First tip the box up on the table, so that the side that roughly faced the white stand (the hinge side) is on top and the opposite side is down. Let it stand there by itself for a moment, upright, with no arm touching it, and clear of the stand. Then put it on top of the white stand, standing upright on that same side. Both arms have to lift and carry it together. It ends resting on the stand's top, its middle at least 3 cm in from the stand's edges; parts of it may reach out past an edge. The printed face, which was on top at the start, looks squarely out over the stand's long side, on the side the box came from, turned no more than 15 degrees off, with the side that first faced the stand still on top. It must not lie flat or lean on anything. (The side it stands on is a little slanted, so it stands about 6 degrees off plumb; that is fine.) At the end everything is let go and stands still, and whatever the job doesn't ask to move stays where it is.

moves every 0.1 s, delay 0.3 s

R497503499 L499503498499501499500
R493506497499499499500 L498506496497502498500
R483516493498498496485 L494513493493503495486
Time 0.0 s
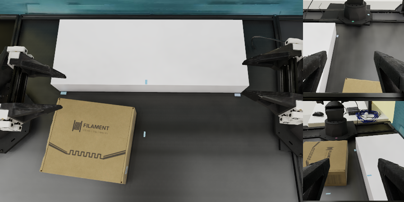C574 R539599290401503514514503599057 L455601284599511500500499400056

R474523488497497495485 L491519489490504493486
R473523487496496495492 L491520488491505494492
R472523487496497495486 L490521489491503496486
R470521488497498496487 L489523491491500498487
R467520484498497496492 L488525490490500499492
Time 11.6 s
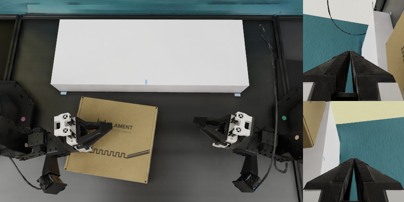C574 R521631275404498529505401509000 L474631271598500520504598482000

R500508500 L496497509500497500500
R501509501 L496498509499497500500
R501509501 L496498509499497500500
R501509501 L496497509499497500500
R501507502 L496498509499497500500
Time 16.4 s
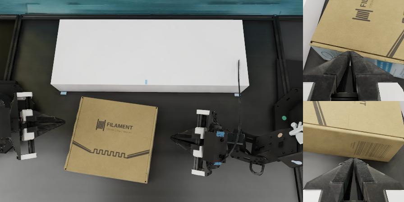C574 R508649267413546518510483598000 L441642276583552519515513402000

R491496495492502501500 L494507497495501503500
R490498495491502500500 L492508497494500504500
R491497495493501501500 L493507497495501503500
R492495497496500501500 L496505497499501502500
R492493497 L498504497
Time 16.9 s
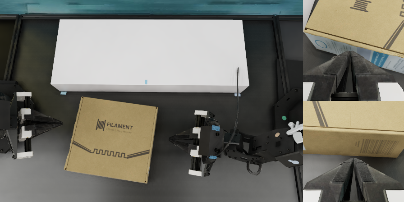C574 R507651266414549515514493599000 L438644276581556515516502401000

R493493498 L500503498502502502500
R493492497 L500504499503502502500
R493492497 L500503499503502502500
R495494498 L500502500503501501500
R497496499
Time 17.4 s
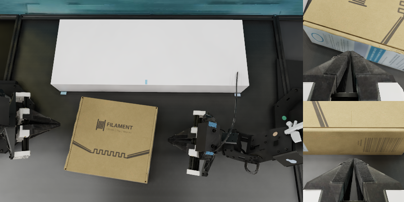C574 R506651266415551514515498599000 L437645275581558512517497401000

R498498499
hold
hold
hold
R500504500 L501503499
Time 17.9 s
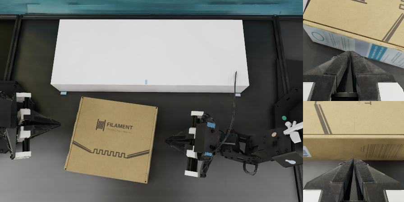C574 R505650265414550513515499599000 L437645275580559513516500401000

R499507500 L501508499
R498515501 L502518498500501501500
R497520501 L503524498500502501500
R495522500500501501500 L505529498500503501500
R493522499500501502500 L506532499502504501500
R488520501 L510527498502504501500
R485517502 L514521499502503501500
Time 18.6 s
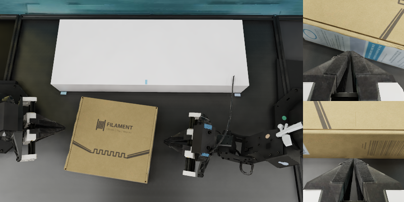C574 R504655265414549513514499599000 L439651273581558511515498401000

R485507504500501502500 L514509499
R489499506 L512499498500501498500
R497496506 L512495497499501497500
R504496505499500501500 L514495496498501496500
R510496506 L520494496498501495500
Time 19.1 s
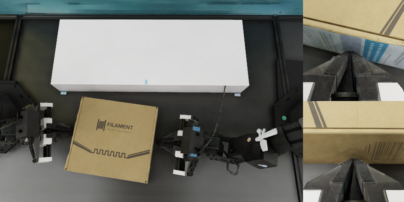C574 R499661266413547514515498599000 L443661272580560509511501401000

R500500500500500500500 L500500500500500500500
R500500500 L500500500500500500500
R498499500 L494498499
L496498500
L497498501
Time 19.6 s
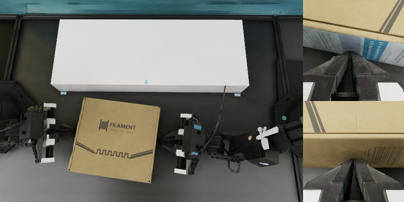C574 R499661266413548513514498599000 L445661272580560508508502400000

L497499504
L497499504
L497499503
L498498505499497499500
R500500499499500500500 L499497505499497499500
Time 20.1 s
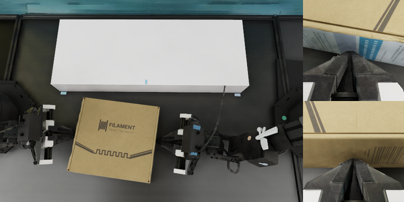C574 R499661266413547513514498599000 L444661271580559507507502400000

R501502499 L503496505498496499500
R502503498498500499500 L505496506498495498500
R506502498 L508497506499497498500
R510502499 L511497503499500497500
R513501500500498499500 L514497501499501497500
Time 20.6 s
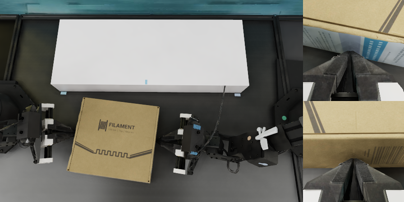C574 R499661266413547513515499599000 L444661272580559509510501401000

R515501501 L516497499499501497500
R516499503 L518496497499502496500
R517497503500498501500 L520495496499502495500
R519496504499497501500 L524494495498502494500
R521495504500496501500 L528492494498502493500
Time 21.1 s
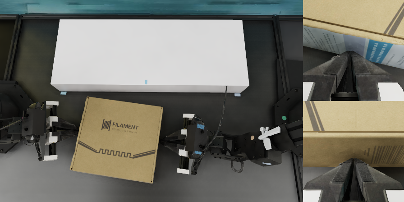C574 R501661266413547512514500599000 L447661273581558508510501400000

R525495506500496501500 L531492493499502492500
R525495508500496502500 L532492493499502492500
R518495507 L526491494499501493500
R515495506 L523492496499501494500
R515495505500498501500 L523492497499501494500
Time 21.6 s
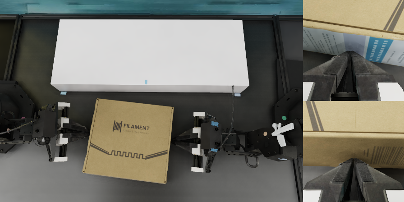C574 R510661266412547507508500600000 L456661272584554504505500400000

R515496505 L523491498499501493500
R513496504 L521491498498501494500
R509495504 L517491499498500495500
R508496503 L516491499498500495500
R509496503499500501500 L517491499499501494500
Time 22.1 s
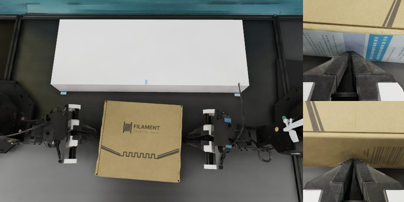C574 R516661267412547504504500600000 L462661270586551502502501400000

R510496502 L518491500499501494500
R510496501 L518491501498501494500
R508497501 L515491501498500495500
R505497500 L513491501499499496500
R503497500 L511491501499498496500
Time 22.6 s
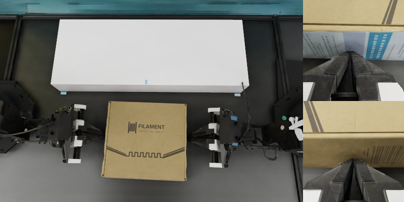C574 R520661268412548504504501600000 L465661270587549499499501400000

R502496500 L510491501499498496500
R502496500 L510491500499499496500
R502496500 L510491500499499496500
R502496501 L510491500499499496500
R502498500 L510490500499499496500
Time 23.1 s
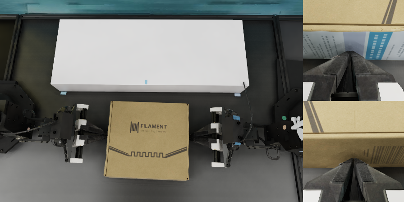C574 R521661268412548504504501600000 L466661270588548498498500400000

R500498500 L508492501499499496500
L507492501499499496500
L507492501499499496500
L508492501499499497500
L508492501499499497500
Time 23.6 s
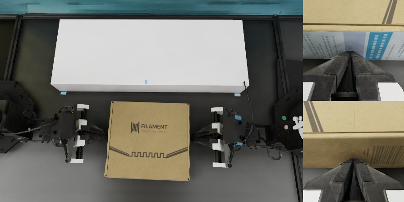C574 R521660268412547503504501600000 L467661270588548498498500400000

L507493501499498497500
L508491501499498496500
L507492501499499496500
L508491499499500496500
L507491499499500496500
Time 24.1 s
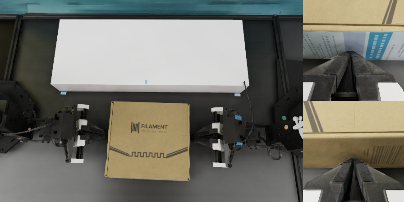C574 R522660268412547503504501600000 L467661270588548498498500400000

L507492500499499496500
L507492501499499496500
R498497500 L507491501499499496500
R496496500500500502500 L507490501499499496500
R494494501500501503500 L507488502499500495500
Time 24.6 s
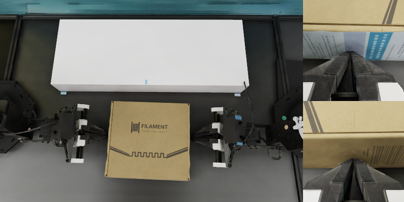C574 R522660268412547503504501600000 L467661270588548498498500400000

R492493501500502503500 L507486503498500494500
R492493500500502503500 L507486503498500494500
R492492500500501503500 L507486503499499495500
R491487499501501504500 L507482503500499495500
R490481499502500504500 L507476503501498494500
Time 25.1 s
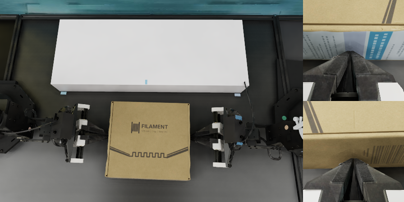C574 R522660269412547504505501600000 L467660270588547497497500400000

R490470500508500504500 L508465502507498493500
R490462500514500504500 L508457501513499493500
R489461499517500504500 L508458498516499493500
R489465497518500504500 L508462498517499493500
R491470498519500504500 L509465497518499492500
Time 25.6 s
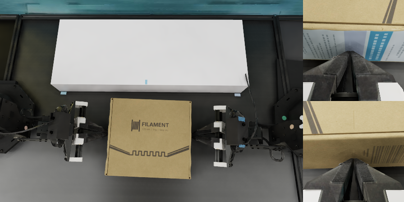C574 R522657270412547508506495600000 L467657271589546500498505400000

R491472499519500505500 L510466498518499492500
R492474501519500506500 L510467499518499491500
R492475502520499506500 L510468500518500491500
R492476502521498506500 L510470500519501490500
R492477501521498505500 L510471499519502490500
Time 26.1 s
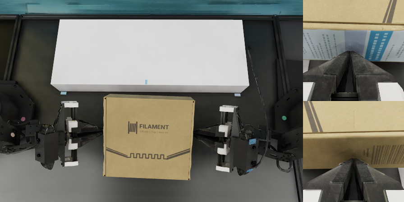C574 R521646270411540521504460592000 L467645272591540514497540408000

R493478501521497506500 L511472500519502490500
R493479501520496506500 L511475501520502491500
R494483501521495505500 L511478501520503492500
R495486501522494504500 L511480501520504492500
R495490501523494503500 L510482501521505493500
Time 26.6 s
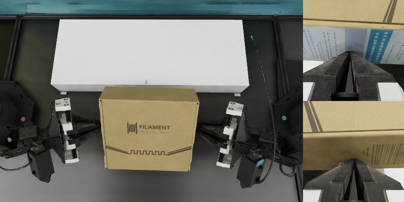C574 R522639273409529530503434575000 L467639274593529523499565424000

R495492502524494503500 L509485503522505493500
R496495503524494502500 L508488503522504494500
R496497503523494502500 L508490503522504495500
R496499502523494501500 L507491502521504495500
R497502502523495500500 L507494502521504496500
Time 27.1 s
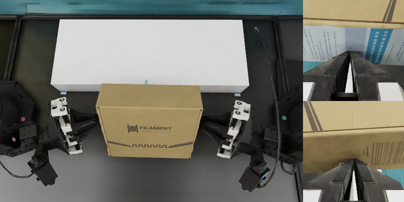C574 R522634276407514533503412547000 L468634277595514527500588453000

R496503500523495500500 L506496501521504496500
R496505499523496500500 L506497499522504496500
R496507497522496499500 L506498497521503496500
R496509495522497499500 L506501495520503497500
R496513496514498499500 L505504494512503497500
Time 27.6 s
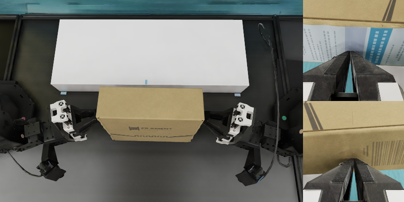C574 R523633279405502531503401514000 L469634281596502528502599487000

R496515497506498499500 L506506495504502497500
R496514497 L506504496499501497500
R496512498 L505503497498501497500
R497511499 L504502498498500498500
R497510500499500499500 L503502499
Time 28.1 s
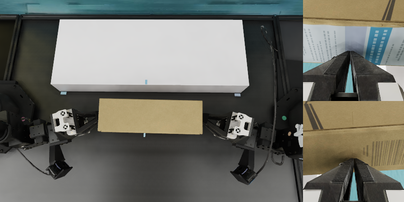C574 R523637279404496529502400490000 L469638280597496526501599510000

R499510501 L502503500498500499500
R499511502499501498500 L501503500
R498510501 L502502499
R498509500499500497500 L502502498
R498508499499499497500 L502502497
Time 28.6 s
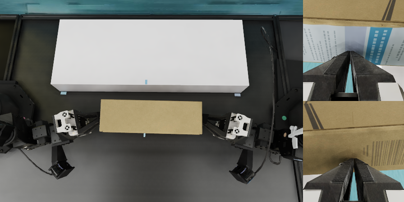C574 R523639279404494529503401490000 L469640281596495526502599510000

R498509498499499496500 L502502497
R498509498499499496500 L501502497
R498509498500499497500 L502502497
R498509498500499497500 L502502497
R498509498500499497500 L502502497
R498508498499499497500 L502502497
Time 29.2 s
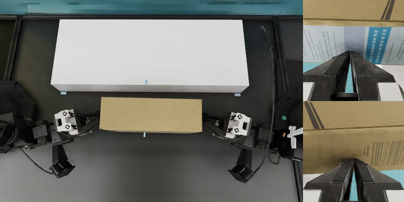C574 R523639280405494530503401490000 L469640281596495527503599510000

R498509498499499496500 L502502497
R498508499499499497500 L502501497
R498509498499499497500 L501502497
R499509498500499496500 L502501497
R499507498500499497500 L501501498498501500500
R499505499 L500500500499500500500
R502502500499500499500 L496500502
R504500499499500500500 L493499505499499500500
R512492501500500499500 L487489506
R519486502500500497500 L482480505499501501500
R517485504500501495500 L486474504
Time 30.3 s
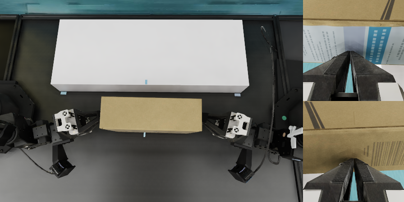C574 R523639280405494530503401490000 L469640281596494527503599510000

R511486504500501494500 L493474502499503501500
R506495503500501494500 L497483502
R504503502500500495500 L497492502
R504508501500500496500 L497498503
R504508501500500496500 L497500503
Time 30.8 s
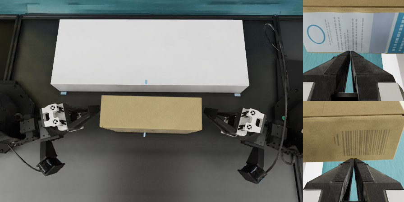C574 R527630281405494532503400490000 L466631282597495525503599510000

R503507500501499497500 L497500503
R503507499501499497500 L496500503
R502506500 L497499502
R501505500 L499500502
R501504500
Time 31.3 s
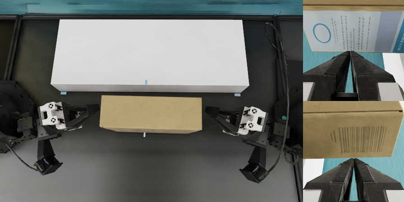C574 R528630281405496532501400491000 L465630283597495525502599510000

R500503500
hold
hold
hold
hold
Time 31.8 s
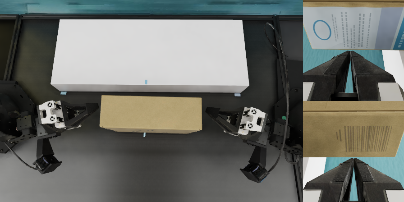C574 R528631281405498532499400490000 L465630283597496525502599510000

R498500500 L502500499
R495499500 L505500498
R490499501 L510501496500501501500
R485499501 L515500494
R483497500 L516498492500502500500
R484495496501499501500 L514496491500503498500
R487494495 L512495491500503498500
